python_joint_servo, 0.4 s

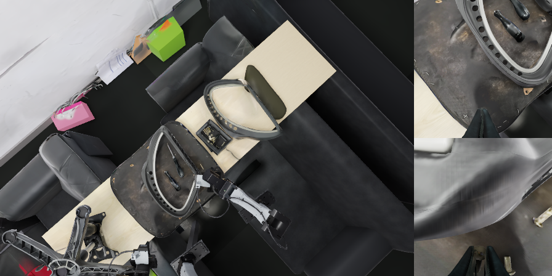R joints 20 82 49 -34 -10 -27, 287 -98 77, 31 29 -91, 74 -67 4, 10. L joints 39 70 83 -89 42 68, 228 271 285, 56 -40 -72, -57 -82 1, 0. Camera 373 -160 1466, 6 -5 -100, -60 -80 0
right.servo_j([0.343, 1.425, 0.858, -0.599, -0.173, -0.474])
right.gripper.move(0.010)
left.servo_j([0.680, 1.222, 1.445, -1.552, 0.729, 1.194])
left.gripper.move(0.000)

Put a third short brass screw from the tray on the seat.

right.servo_j([0.357, 1.433, 0.825, -0.584, -0.189, -0.471])
right.gripper.move(0.000)
